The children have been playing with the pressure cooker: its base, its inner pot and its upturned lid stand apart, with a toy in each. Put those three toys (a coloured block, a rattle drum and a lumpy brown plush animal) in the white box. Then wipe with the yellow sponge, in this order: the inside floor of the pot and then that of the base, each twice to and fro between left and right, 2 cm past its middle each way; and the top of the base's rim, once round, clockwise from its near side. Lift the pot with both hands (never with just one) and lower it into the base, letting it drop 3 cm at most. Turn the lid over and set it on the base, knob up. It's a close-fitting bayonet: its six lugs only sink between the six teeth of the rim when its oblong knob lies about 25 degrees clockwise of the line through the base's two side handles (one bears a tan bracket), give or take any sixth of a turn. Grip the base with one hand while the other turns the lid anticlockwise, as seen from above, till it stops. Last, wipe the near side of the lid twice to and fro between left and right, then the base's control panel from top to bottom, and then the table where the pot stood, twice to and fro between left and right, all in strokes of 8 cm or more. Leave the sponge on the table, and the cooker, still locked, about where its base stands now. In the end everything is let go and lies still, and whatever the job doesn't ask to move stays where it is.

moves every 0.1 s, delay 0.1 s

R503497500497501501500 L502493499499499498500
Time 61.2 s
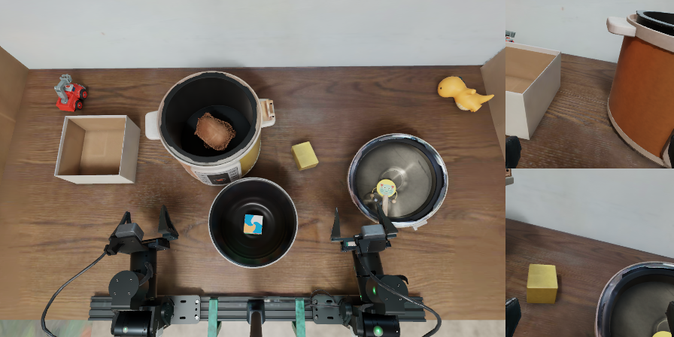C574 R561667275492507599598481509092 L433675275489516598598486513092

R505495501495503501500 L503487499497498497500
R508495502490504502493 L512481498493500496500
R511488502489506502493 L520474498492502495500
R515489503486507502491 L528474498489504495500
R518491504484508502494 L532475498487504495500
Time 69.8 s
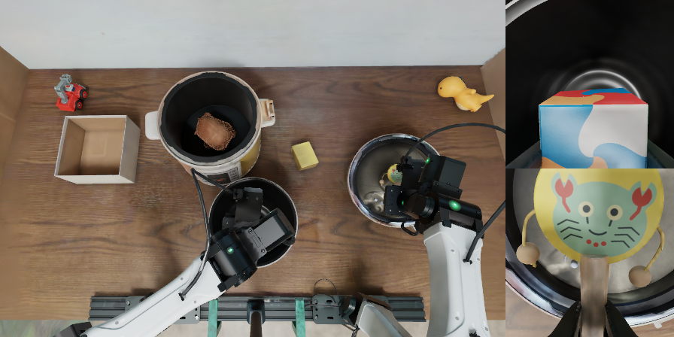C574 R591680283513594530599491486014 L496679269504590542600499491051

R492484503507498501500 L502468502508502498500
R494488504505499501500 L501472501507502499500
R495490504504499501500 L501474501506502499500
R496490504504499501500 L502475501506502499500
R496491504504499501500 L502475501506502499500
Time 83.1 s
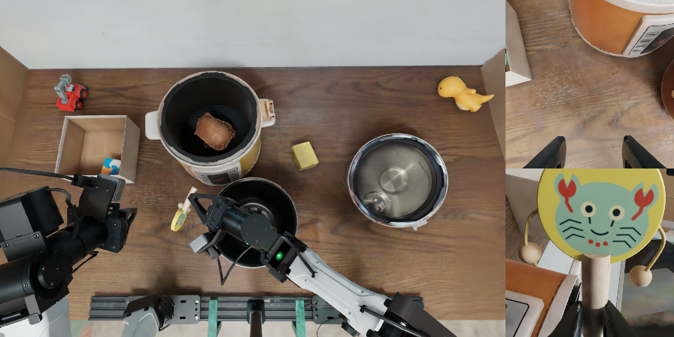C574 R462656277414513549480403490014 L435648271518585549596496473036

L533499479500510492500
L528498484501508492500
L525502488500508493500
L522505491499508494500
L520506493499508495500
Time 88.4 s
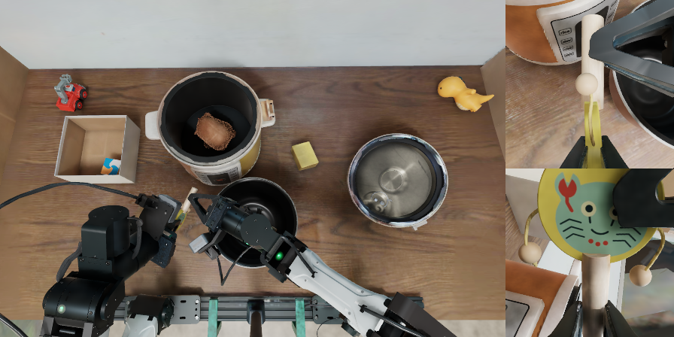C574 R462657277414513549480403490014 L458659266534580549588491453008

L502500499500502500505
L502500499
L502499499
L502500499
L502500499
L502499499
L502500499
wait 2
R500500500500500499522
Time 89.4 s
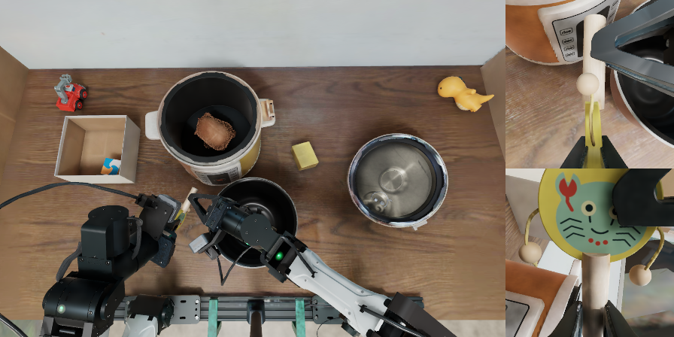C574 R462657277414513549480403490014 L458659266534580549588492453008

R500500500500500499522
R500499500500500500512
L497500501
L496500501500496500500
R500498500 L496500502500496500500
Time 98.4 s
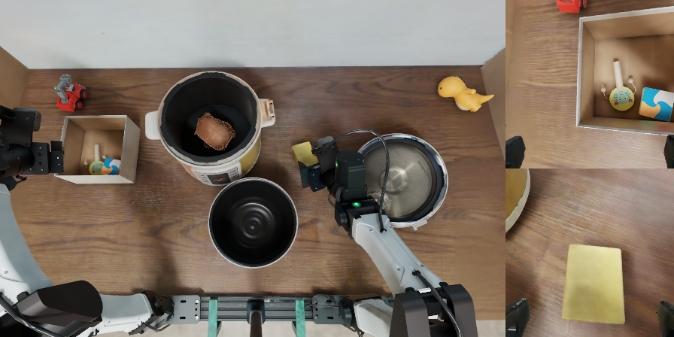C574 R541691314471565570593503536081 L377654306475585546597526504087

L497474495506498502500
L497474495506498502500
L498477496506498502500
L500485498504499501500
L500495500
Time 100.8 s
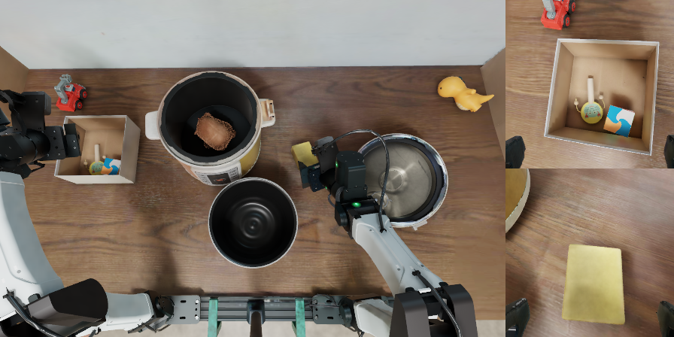C574 R541691314471565570593503536081 L391649313480585549598516513087

L552501524502484491500
L556501522502483491500
L559501520502481492500
L560500517502480492500
L560500514503480492500
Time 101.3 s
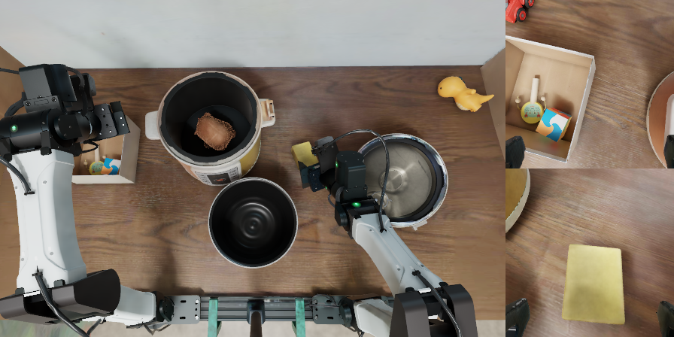C574 R541691314471565570593503536081 L416650322484587546596503527087

L560500510504480493500
L559500507504480494500
L558499504504480494500
L555499501505481495500
L551499499506482495500
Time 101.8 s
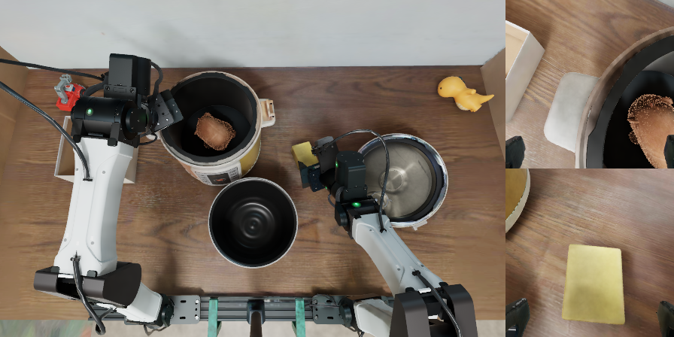C574 R541691314471565570593503536081 L444651325486588545590492544087

L546498497506483496500
L541498496505484497500
L535498496505486498500
L528498496505488499500
L520498497504490499500
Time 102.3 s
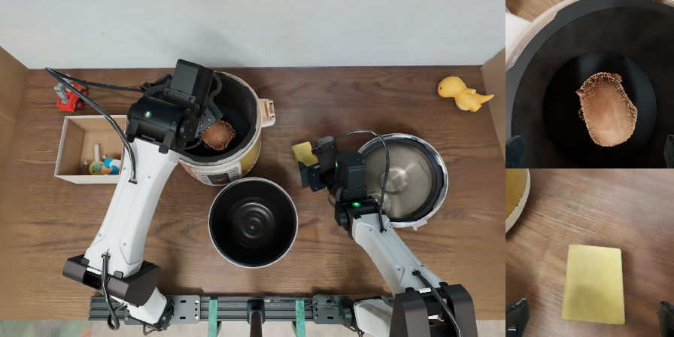C574 R541691314471565570593503536081 L464652323486587546581483556087

L512497498504492501500
L505498500503495502500
L501498500502497503500
L500498501502498503500
L500498501501499503500
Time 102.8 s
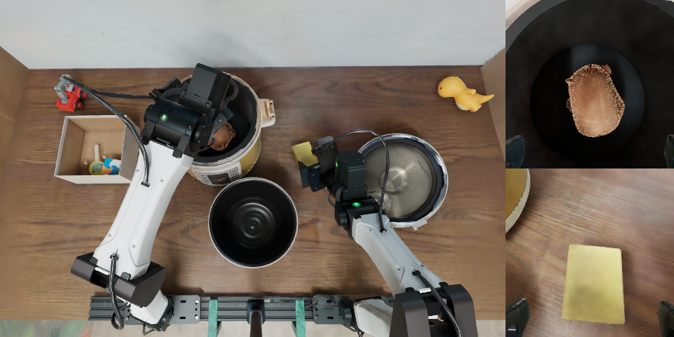C574 R541691314471565570593503536081 L468651322484587547576480562087

L500499501501500503500
L500499501501500503500
L501499501501500503500
hold
hold
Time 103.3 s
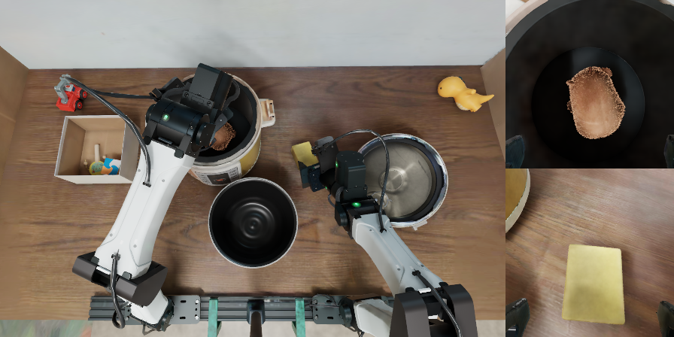C574 R541691314471565570593503536081 L468651323483586548576481562087

hold
hold
hold
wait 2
R497504501 L499509505499498500500
R494509503 L498517511498495500500
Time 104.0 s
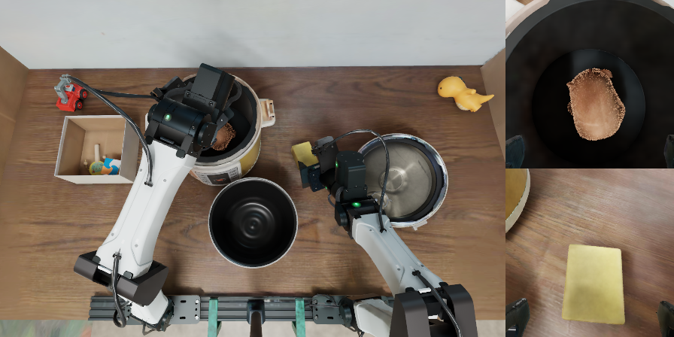C574 R541691314471565570593503536081 L468651323482586548576482562087

R495515504499501500500 L497529517496492501500
R494518502498502500500 L496535521496490501500
R495515500498502500500 L495529517497491500500
R496516499498502500500 L494529515497490500500
R496519499497502500500 L493529517498488500500
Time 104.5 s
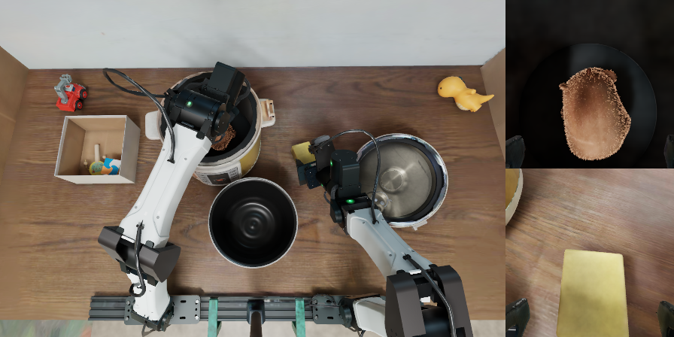C574 R540695317472564571594502535081 L470663328477588541572487568087

R496520497496502500500 L492528515498489501500
R496522496497501500500 L493533509496490502500
R497521496 L495532506496490502500
R498526493 L496530503496492502500
R499530489495500500500 L497530501495494502500
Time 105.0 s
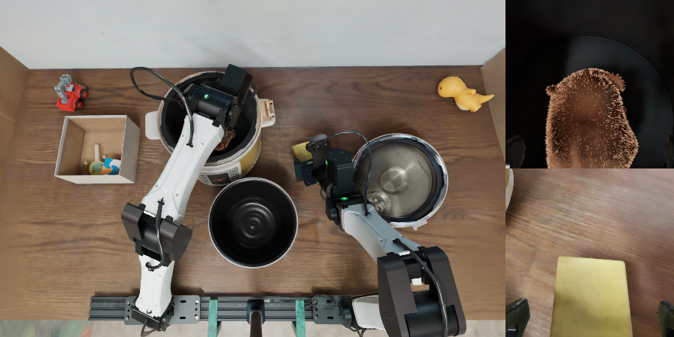C574 R539699320473563573594502533081 L470676333471590533565493576087

R499530487495500500500 L497526499495496502500
R499528487495500500500 L496524499495498502500
R502523489496501500500 L497518500497498502500
R504519490496501500500 L498514500497499501500
R504515490496501500500 L497511500
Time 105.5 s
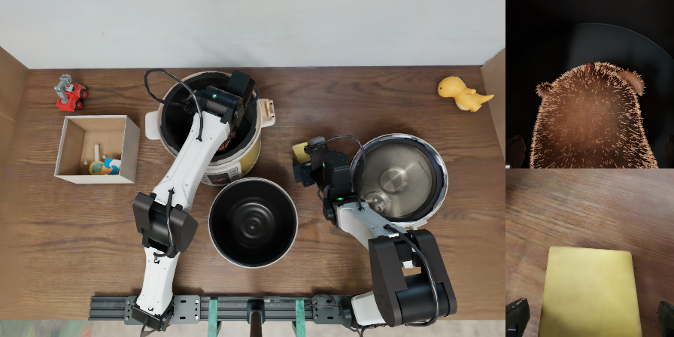C574 R539705320473562573594502533081 L470685333468591528562498579087

R504514489496501500500 L497507501
R503513489496501500500 L497504500
R502513488496501500500 L498503501
R502513488496501500495 L497503500500499500495
R503514488496501500495 L497503501500499500495
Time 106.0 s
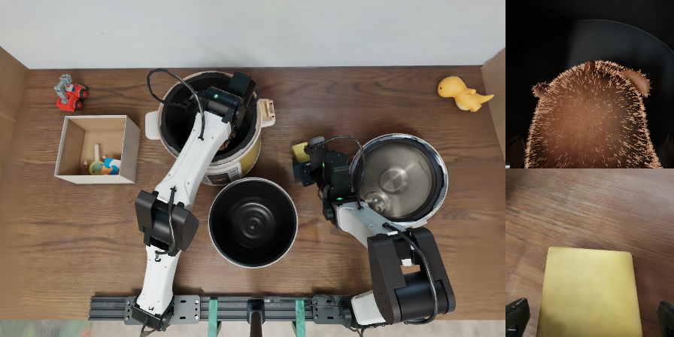C574 R539705320473562574594502533080 L470686333467591527562499579086

R502510491496501500492 L498503500499500500492
R501506495498500500492 L499503500499500500492
R501502498499500500492 L499503500499500500492
R500502498499500499492 L499503500500500500492
R500501499499500500492 L499502499500500500492
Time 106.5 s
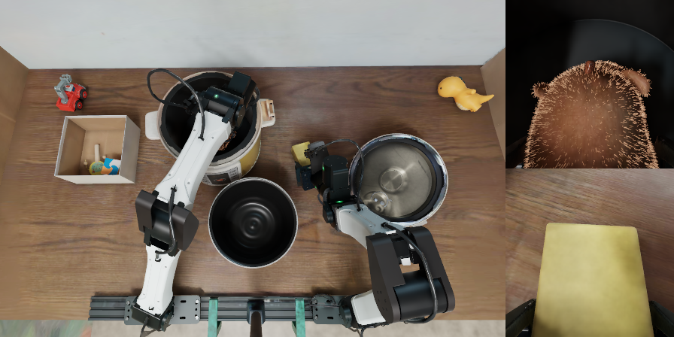C574 R540708318474564572595503532065 L470686333467591527562499579073

R500501499499500500492 L499502499499500500492
R500501499500500500492 L499501499499500500492
R500500499500500500492 L499500499500500500492
R500500499500500500492 L499500500500500500492
R500500500500500500492 L499500499500500500495
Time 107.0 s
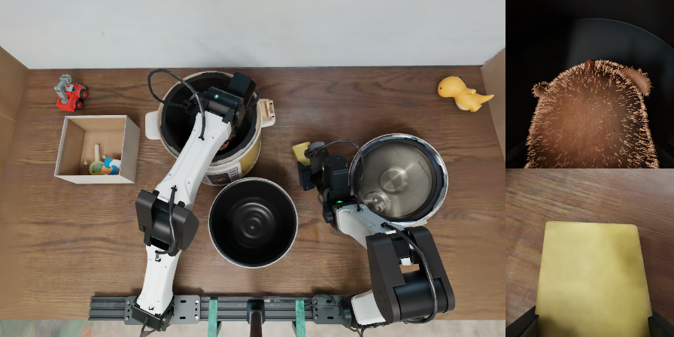C574 R540708318474565572595503532050 L470687333467591527562499579067

R500500500500500500492 L499500499500500500506
R500500500500500500492
R500499500500500500495
R500499500500500500495
R499477507504500501506 L499484499503500499500
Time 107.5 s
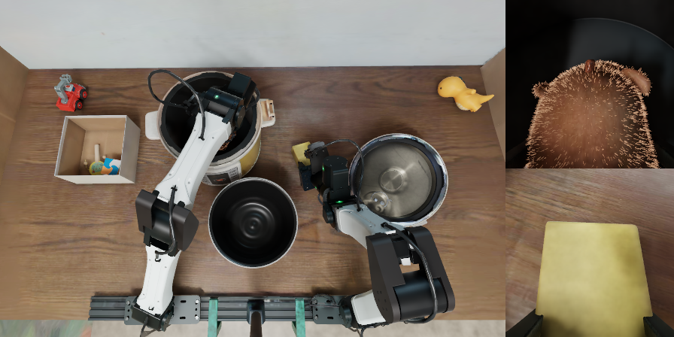C574 R540708318474565572595503532047 L470687333467591527562499579067

R497454514508500501500 L499468498506500497500
R497435513509500501500 L500456496508503497500
R496420514511500502500 L501445496509506496500
R497410509512500502500 L503437494510510495500
R498409503511500502500 L505436492510512495500
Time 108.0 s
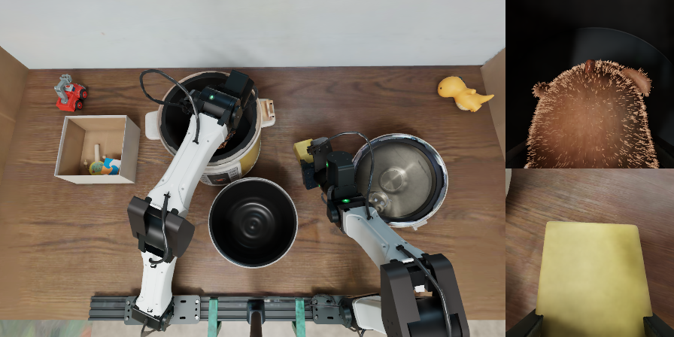C574 R540696316474566571595503532047 L470680332469590531563495577067

R499427497506500501500 L506437492510513495500
R499444494503500500500 L506439493510513496500
R499460495501500500500 L506449494509511496500
R498469501503500501500 L506451495510510497500
R496471507506499501500 L505451496510509497500
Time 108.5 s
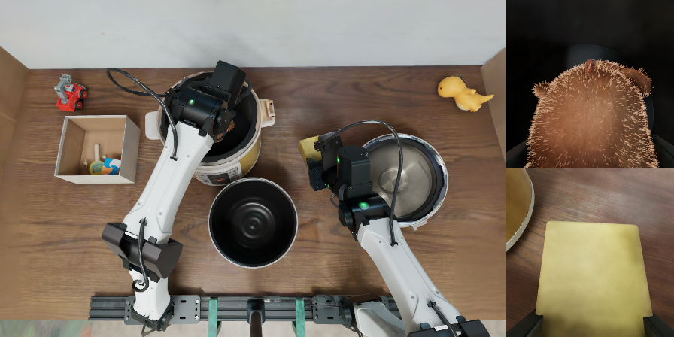C574 R541680311475569568595504531047 L470662329477588542572485568067

R496474508507499501500 L505452496510509497500
R496475508507499501500 L506455497510508496500
R496475508507499501500 L506457497510507496500
R496475508507499501500 L505460498510506496500
R496479506506499501500 L504462499509505497500
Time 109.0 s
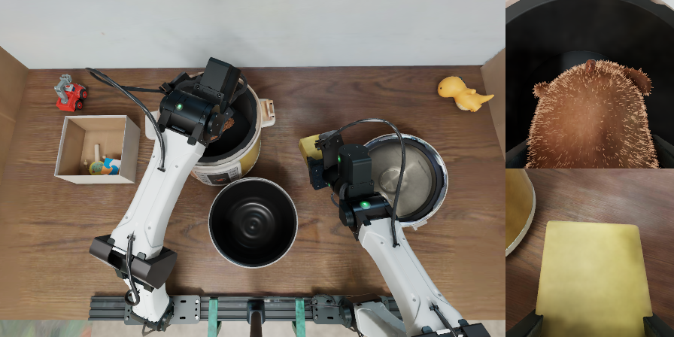C574 R541678312475568569595504531047 L471654328481586548576481562067

R497487503504499501500 L503464499509504498500
R498495501 L502465499508504498500
R498499501 L500466498508504499500
L500464498509503499500
L499468497508503499500
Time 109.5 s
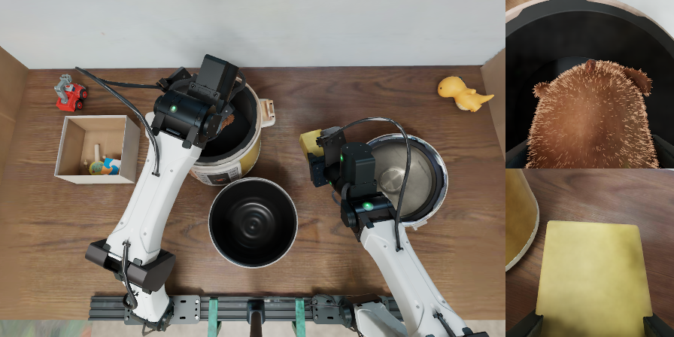C574 R540674313474565571595503531047 L471650329483584551578479560067

L499469498508502498500
L500471498507502498500
L500473499507502498500
L500473499507502498500
L500474499507501498500
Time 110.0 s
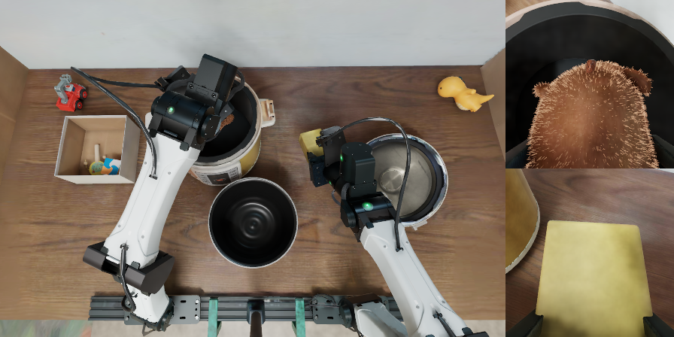C574 R540674313474564572595503531047 L471649328484583553578479558067

L500476499506501498500
L500483499504501499500
L500494499
L500502499
L500505499
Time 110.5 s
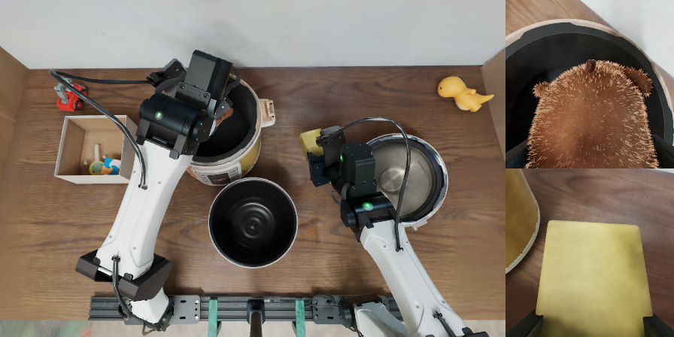C574 R540673313474564572595503531047 L471641328486580558578473556067

L500504499
L500504500
L500504500
L501503501
L501504501
L501503501
L501503501
L501503501
L489506500498498500500
L478509499496496500500
L464508498495493499500
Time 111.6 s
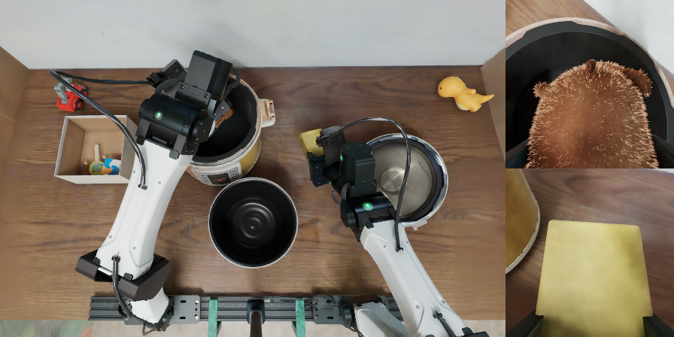C574 R540673313474564572595503531047 L470642328485581557578474557067

L456502497496492497500
L460498495497493496500
L462494494499493495500
L462492493500493495500
L459493493500493495500
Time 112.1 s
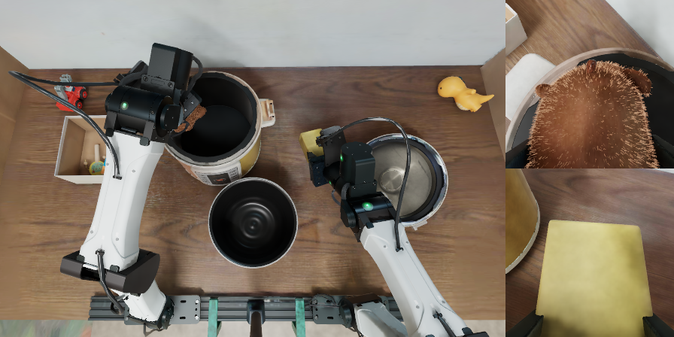C574 R540673313474564572595503531047 L453644329480584551570476567067

L469494493500495496500
L470497494499495496500
L468500495499494495500
L460501496500493495500
L469500496500494496500
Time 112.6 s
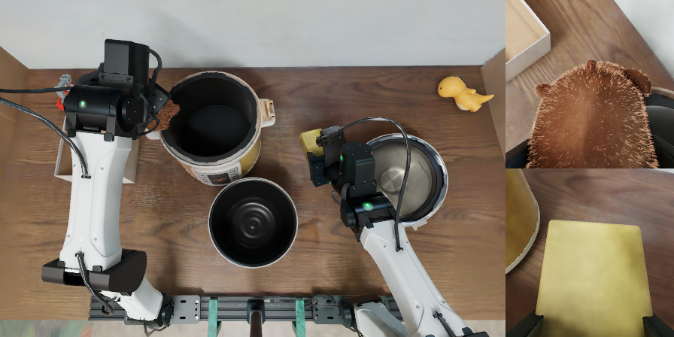C574 R540673313474564572595503531047 L437643328477585548562474574066

R500503496499502501500 L473507497499495496500
R498506493499503502500 L474513499498494496500
R498509490499504503500 L468521500496493495500
R500512488498504503500 L473519501496494496500
R499508486499506504500 L473524502496494496500
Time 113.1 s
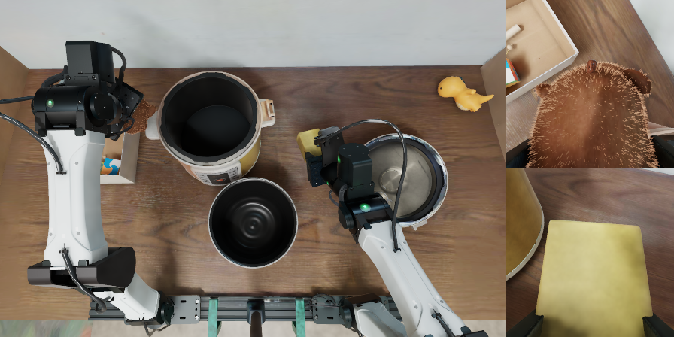C574 R539674313473563573595505531047 L423646327475586544552474581066

R496501487501506506500 L471531504495493496500
R494498486503507507500 L465535502495492495500
R498500488502507506500 L472532501495493496500
R497501487501507507500 L474533501495493495500
R496501486502508509500 L474535502496493495500
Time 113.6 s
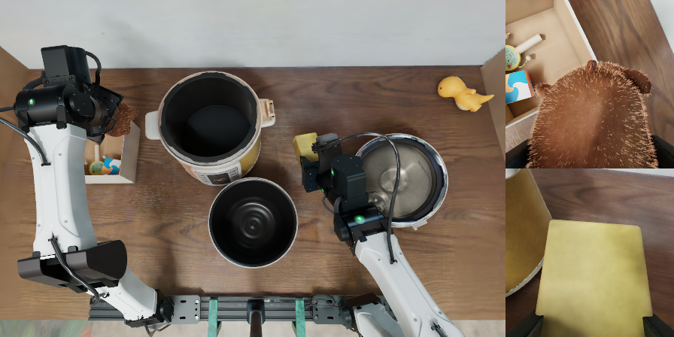C574 R535673310472558577596511527047 L410653328472588538543476587066

R493499485503508510500 L469540501496491495500
R496501487501507508500 L474536499495492495500
R497502487501507509500 L476537499495492495500
R495500487502507510500 L476538500497492495500
R493500485503507511500 L472542499497491495500
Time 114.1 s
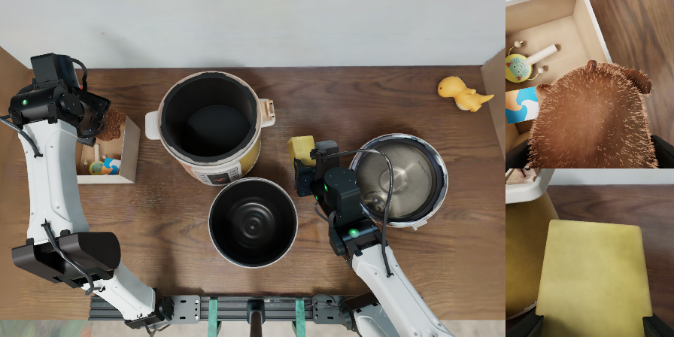C574 R531670307470549582595520523047 L399663329471590533534478591066

R496501487502507509500 L477538497496492495500
R496501486501507511500 L478540496496493495500
R493499485502507513500 L479542496496493495500
R494499486503506513500 L481540495496493495500
R491498485503505515500 L486544494496494495500
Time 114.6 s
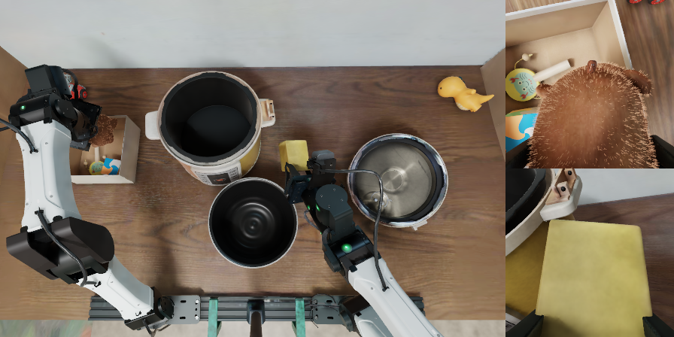C574 R525666303466538586592533521047 L388675328470591528525479594066

R488498484503505517500 L492545495498496496500
R483496482502503519500 L497548494498497496500
R482495482501502520500 L500548493498498496500
R482496483500501521500 L501548493498498496500
R481498484499500521500 L502550492498498496500
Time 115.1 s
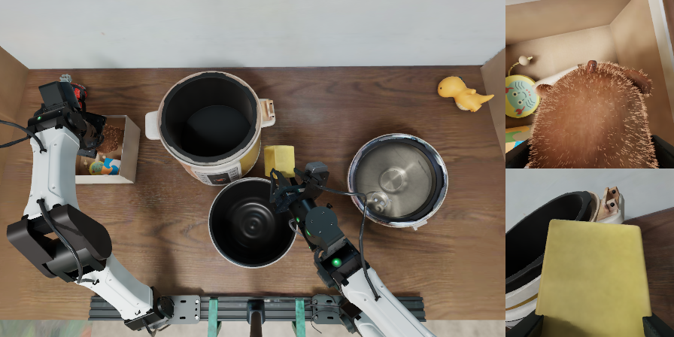C574 R515659297458520589581553526047 L385689328469591527523480595066

R482501484497499521500 L502548493498498496500
R481504485495498520500 L502547492498498496500
R481507486493497520500 L502526500501500498500
R481507487492496520500 L502505507504501500500
R481505489491495520500 L502499507504501500500
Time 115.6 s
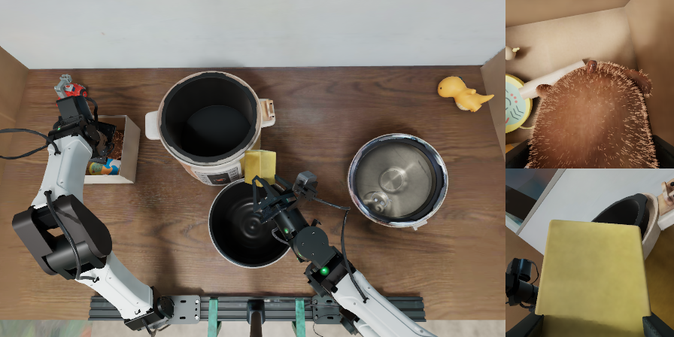C574 R503652291448503586559574533047 L385701328469591529523478595066

R480503490491495520500 L503501503
R479501491490495520500 L503502500501501499514
R479498492489494521500 L504502500500501498513
R480497493489494521500 L504502499500501498507
R479495494489494522500 L504501500
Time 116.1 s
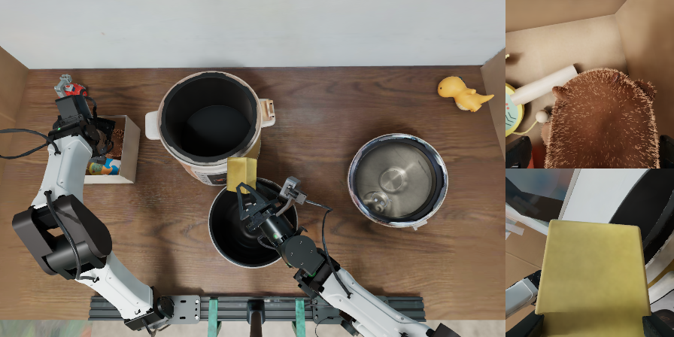C574 R493651287441495581533589530047 L385700330468590531523476594079

R478497494488494521500 L504501499
R479500494486494520500 L503501499
R483500496487495518500 L502486501502501500500
R486499497489496516500 L500471504505501501500
R488499498490497514500 L498456507507501502500
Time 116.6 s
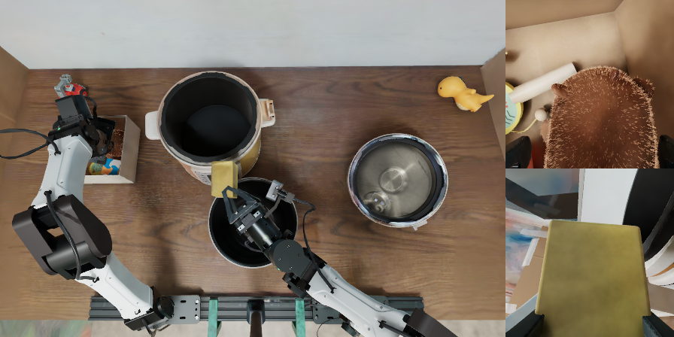C574 R484651284436490576507598519047 L385700329469590531523476594079

R491500499492498510500 L497455509508501503500
R490499498491497512500 L498448506508501503500
R487499497490496514500 L501447498505501502500
R488500498491497512500 L500454498504501502500
R488501498491497511500 L502457493505501502500
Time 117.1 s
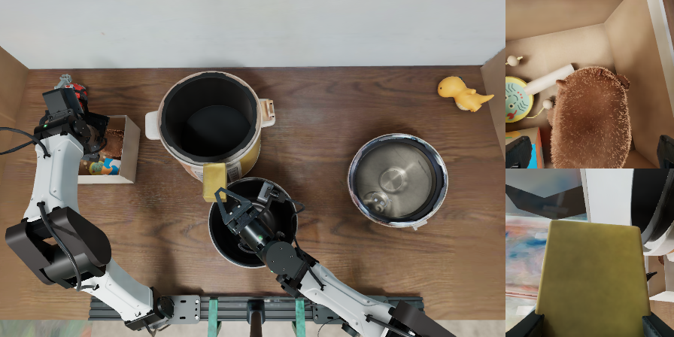C574 R479651282433487573490599508047 L386688328469589532525475594079

R489500498491497511500 L505464486503501501500
R490500498492498511500 L507470480501500500500
R492501499493498509500 L507478481
R494500500494499507500 L506487482499500499500
R495498500495499506500 L506493484
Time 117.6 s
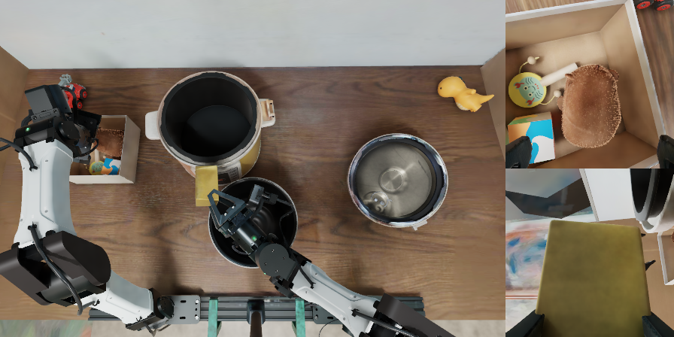C574 R475651281432485572477597498047 L388677323468588535525473593079

R495496499496499506500 L505494485498499498500
R495497499497499505500 L505493487
R496498499497499504500 L504492489
R496499500497499504500 L504492489
R496498500498500504500 L505493488500499499500
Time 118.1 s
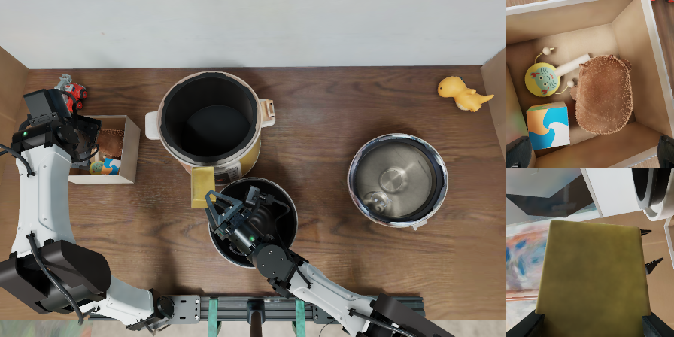C574 R473650280431484571471596494047 L389676319469590532525475594079

R496498500498500504500 L504494489
R497500500 L503495492
L502496494
L502496495
L502496496
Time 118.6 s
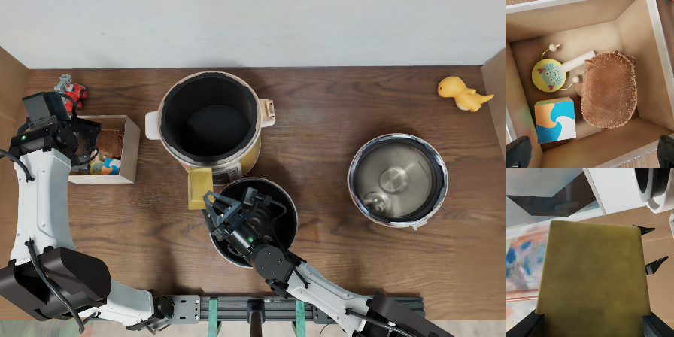C574 R472650279431482570468594492047 L390675317469590531525476594079

L502496496
L501496496
L501497497
L501498498
hold
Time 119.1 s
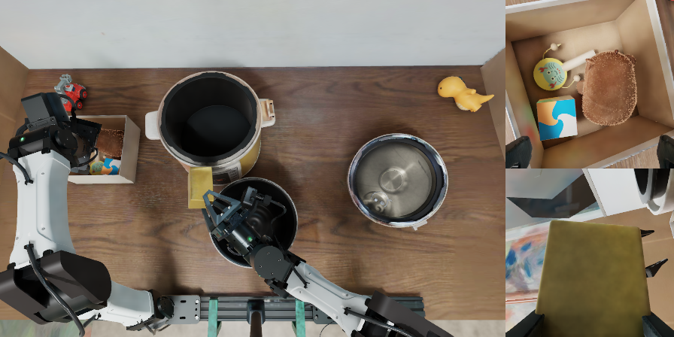C574 R471650279432482571467594492047 L390674316469590532525475594079

hold
hold
hold
L501500500500500499500
L506499499500503497500
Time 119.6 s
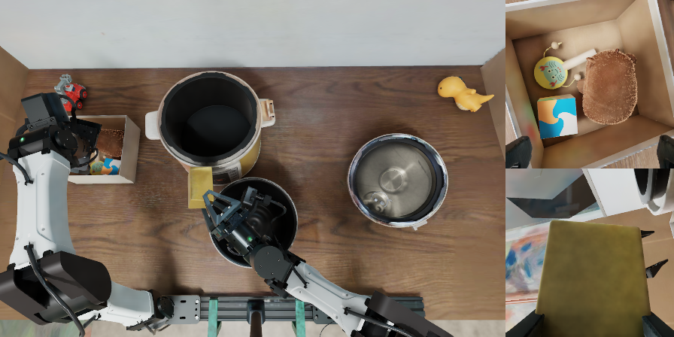C574 R471650279432482571467594492047 L391674316470590532524475594079

L513498497501506494500
L522495496503510491500
L530492494505515488500
L538490492507519486500
L546489490508523483500
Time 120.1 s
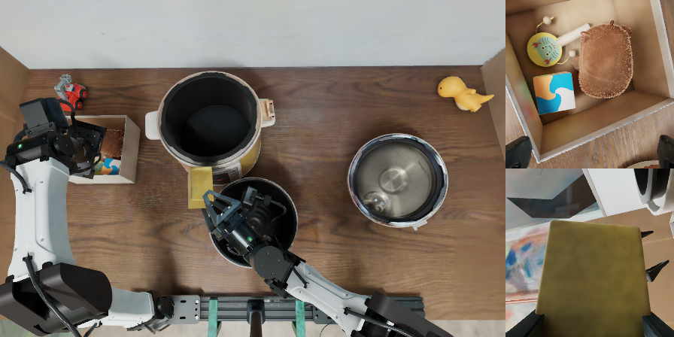C574 R471650279432482571467594492047 L398672313482591536529470591079

L552487488510526481500
L557484486512528480500
L560480483514529479500
L562476480516530478500
L563473478518531477500
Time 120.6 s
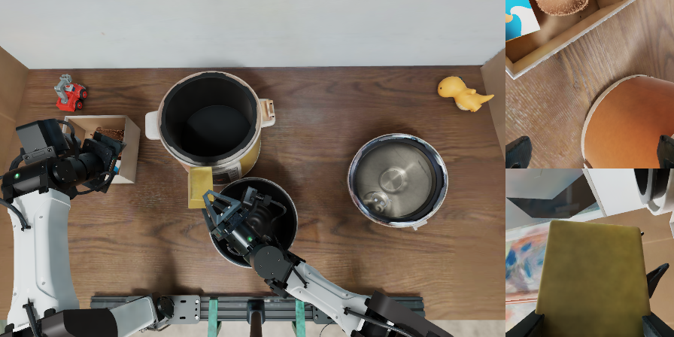C574 R471650279432482571467594492047 L418666305516586548544450574079

L562471476519531477500
L560469474521530477500
L557467472522528478500
L552466471523526479500
L546466472522524480500
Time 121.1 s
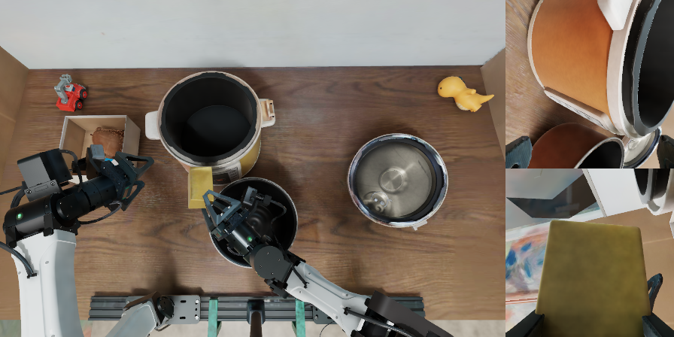C574 R471650279432482571467594492047 L441656293554565553548424544079

L539469474521521481500
L532472477519518483500
L526475480517515485500
L519479484514512488500
L512485490511509491500
